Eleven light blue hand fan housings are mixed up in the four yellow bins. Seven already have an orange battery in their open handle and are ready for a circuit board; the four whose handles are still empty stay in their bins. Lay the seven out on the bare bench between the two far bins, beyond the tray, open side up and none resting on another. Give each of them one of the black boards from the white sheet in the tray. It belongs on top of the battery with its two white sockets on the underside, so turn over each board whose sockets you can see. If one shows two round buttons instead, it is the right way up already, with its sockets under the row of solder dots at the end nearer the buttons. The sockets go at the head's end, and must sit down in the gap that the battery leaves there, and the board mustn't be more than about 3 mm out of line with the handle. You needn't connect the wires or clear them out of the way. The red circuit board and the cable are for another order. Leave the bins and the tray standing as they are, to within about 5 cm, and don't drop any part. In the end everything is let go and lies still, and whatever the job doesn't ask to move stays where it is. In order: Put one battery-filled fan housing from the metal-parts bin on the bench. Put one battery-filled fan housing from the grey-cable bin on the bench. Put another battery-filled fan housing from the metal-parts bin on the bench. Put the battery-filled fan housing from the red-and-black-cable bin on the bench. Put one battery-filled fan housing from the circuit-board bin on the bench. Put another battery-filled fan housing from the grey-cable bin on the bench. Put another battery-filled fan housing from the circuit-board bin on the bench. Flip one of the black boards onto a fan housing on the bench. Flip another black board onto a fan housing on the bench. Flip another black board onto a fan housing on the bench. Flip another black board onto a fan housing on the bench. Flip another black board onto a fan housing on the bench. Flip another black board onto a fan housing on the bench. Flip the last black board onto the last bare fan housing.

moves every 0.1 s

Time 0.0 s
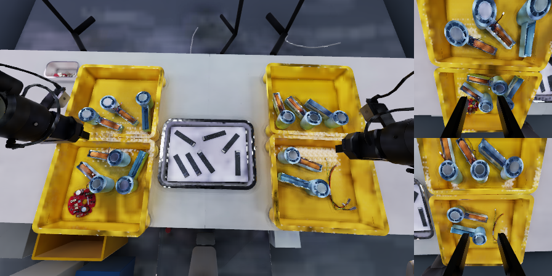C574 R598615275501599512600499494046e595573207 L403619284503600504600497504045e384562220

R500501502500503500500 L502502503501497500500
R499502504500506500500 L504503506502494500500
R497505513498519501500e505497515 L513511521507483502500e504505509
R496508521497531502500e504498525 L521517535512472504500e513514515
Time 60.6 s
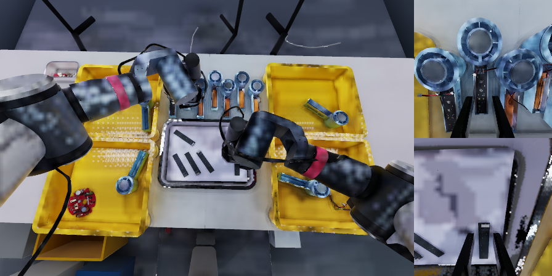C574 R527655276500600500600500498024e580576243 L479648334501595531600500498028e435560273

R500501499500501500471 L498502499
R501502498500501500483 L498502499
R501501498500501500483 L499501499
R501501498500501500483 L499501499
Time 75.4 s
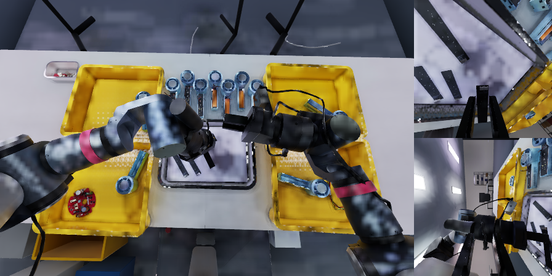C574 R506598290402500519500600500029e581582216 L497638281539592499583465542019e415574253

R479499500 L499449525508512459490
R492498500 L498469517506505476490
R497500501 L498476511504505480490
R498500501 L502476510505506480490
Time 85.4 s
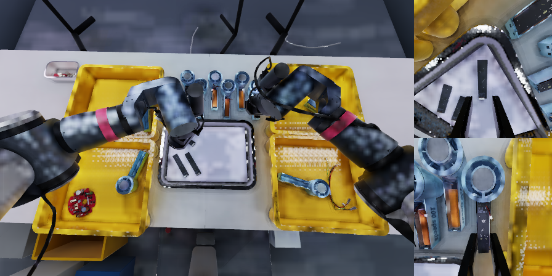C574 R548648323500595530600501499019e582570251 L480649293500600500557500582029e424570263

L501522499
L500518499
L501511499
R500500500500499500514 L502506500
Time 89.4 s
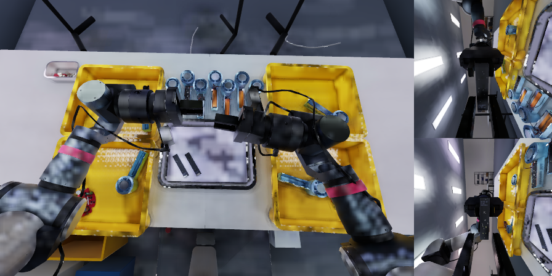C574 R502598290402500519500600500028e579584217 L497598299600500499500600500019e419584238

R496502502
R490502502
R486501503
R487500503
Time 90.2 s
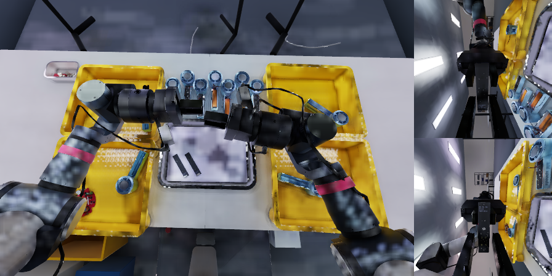C574 R496598292402500520500600500023e576585218 L497598299600500499500600500019e419584238

R499501500498500500473
R499501499499500500483
R500501499499500500483
R500501499499500500483
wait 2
L500500500500500500514
L500500500500500500512
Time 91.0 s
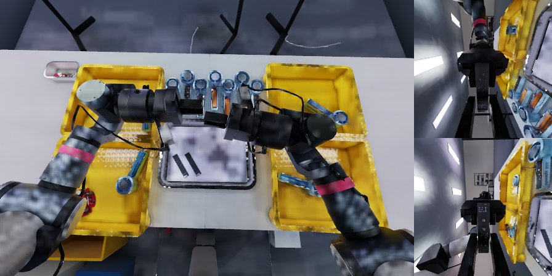C574 R496598292402500520500600499019e576585218 L497598299600500499500600500025e419584238

L500500500500500500508
hold
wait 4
R502500500 L495500500
R505500499 L489500500
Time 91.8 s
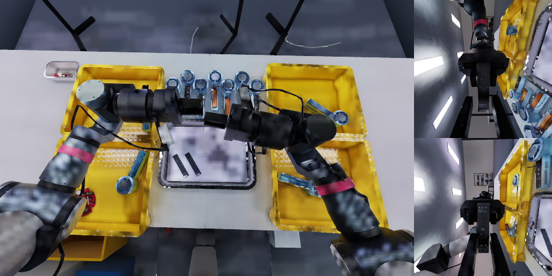C574 R496598291402500520500600498019e577584218 L496597299600500499500600500029e419583238

R512505502500500495490 L480503499502500502500
R517509506501501489490 L474506498505499504500
R522522518501502475490 L483513493517500511500
R524533527501502464490 L494519487527502517500
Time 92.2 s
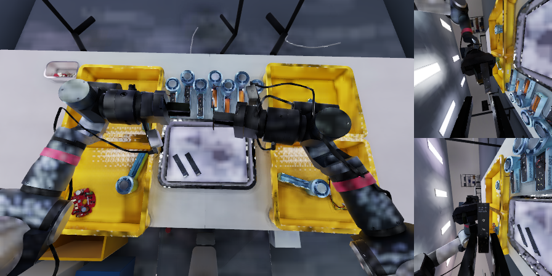C574 R504606296406527522527596496019e584580223 L488601297599512499489597519029e413582235

R526538533504501457490 L500524483533507520500
R527542535504501453490e514477546 L500528481537510523500
R528540537505501453490e495484549 L500527480538514524500
R528540537504500453490 L500527479537517525500
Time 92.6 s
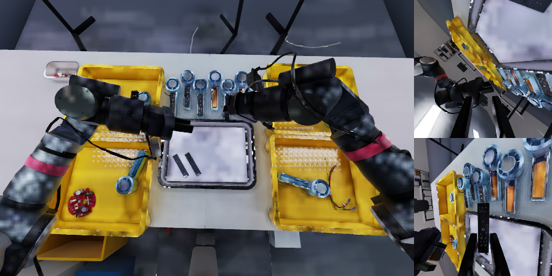C574 R517625311446580526582557497019e588572241 L488613290589546499468563571029e408581231

R527538535504500455490 L501527480534521524500
R523535533504500458490 L501527479532524524500
R515525524502499469490 L501527480530527524500
R509516516501499480490 L501526480528530524500
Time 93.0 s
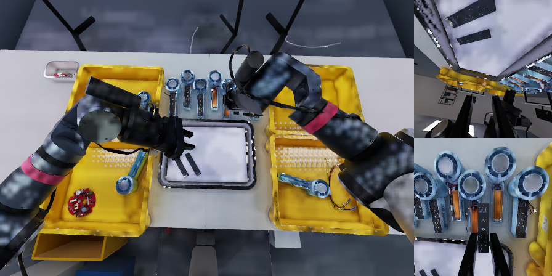C574 R526639322494595529600506499019e575569257 L488625282566575499488512599029e405579233

R505508509501500490490 L500526480525533524500
R501502502500500497490 L501526479522535524500
L501526480518537524500e519502523
L501526480515538524500e526504524
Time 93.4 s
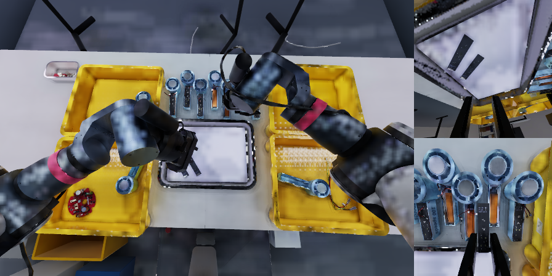C574 R527640323500595530600501499019e572569259 L488636274534594499541486590029e410578242

L502525481511538523500
L501524481508538523500
L501519487504529518500
L500514490501521513500
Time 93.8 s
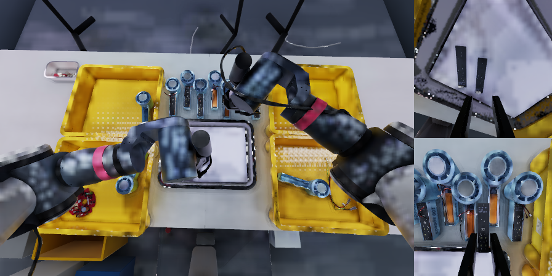C574 R527640323500595530600500499019e571569259 L488645267505600499581496558029e421578251

L499508496501511508500
L500503498501504503500
hold
hold
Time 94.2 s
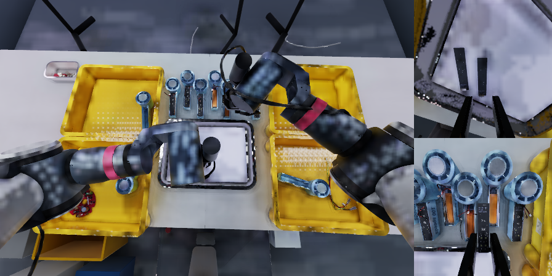C574 R527640323500595530600500499019e571569259 L488646266500600500585500552029e424578253

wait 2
R502502503
R504505505
R508510511
R511514517501499500490
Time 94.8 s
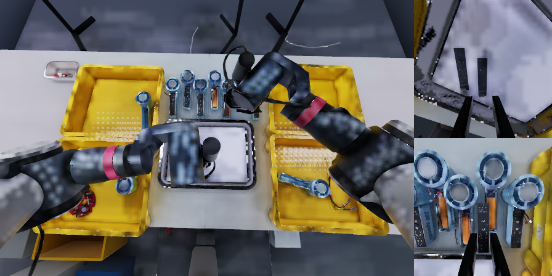C574 R530643327500595530600500499019e570569260 L488646266500600500585500552029e424578253

R512513516
R510511513501500500490
R506507509
R502503504
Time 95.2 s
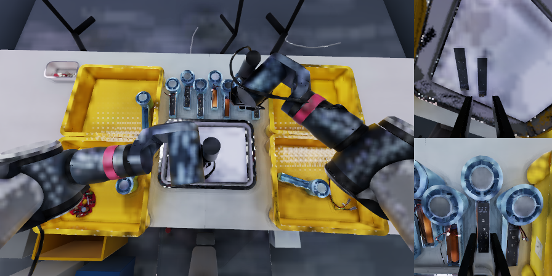C574 R534647331501595531600500498019e569568261 L488646266500600500585500552029e424578253

R499501502
hold
hold
hold
hold
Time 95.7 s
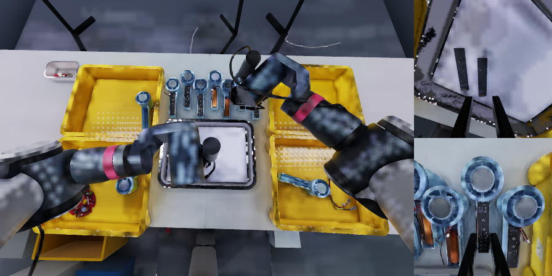C574 R534647332500595531600500498019e568568261 L488646266500600500585500552029e425578253

hold
hold
L500504500
R499501501 L500508500
R499502501 L501515499
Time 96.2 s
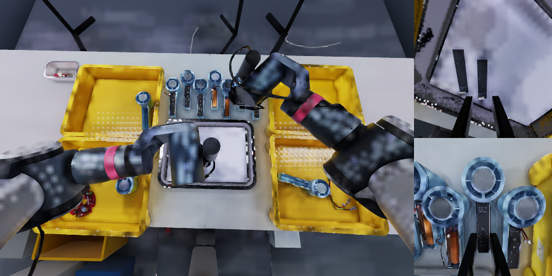C574 R534648332500595531600500499019e568568261 L488649266500600501585500552029e425578252

R500501501 L501522499
L500518498
L500511498
R500500500501500500514 L501506499
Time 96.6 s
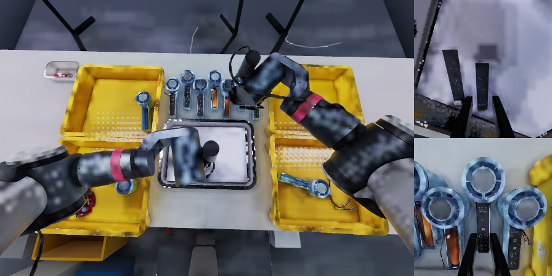C574 R533648332500595531600500499020e568568261 L488655266500600500585500552029e426580251

R500500500501500500509 L501504499
R500501499500500500506 L501502499499500500471
R502501499 L500501499499500500471
R502501500 L499501498500500500483
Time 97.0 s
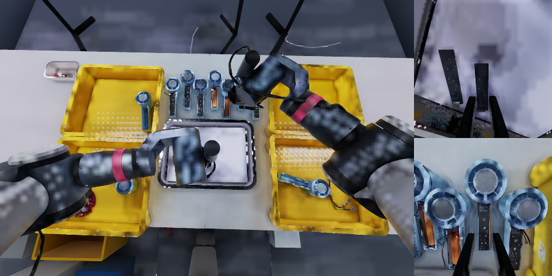C574 R533648333500595532600501499028e568568261 L488655266500600500585500552019e426580251

L499501498500500500483
L499501498499500500483
R501497499 L499501499
R501493498
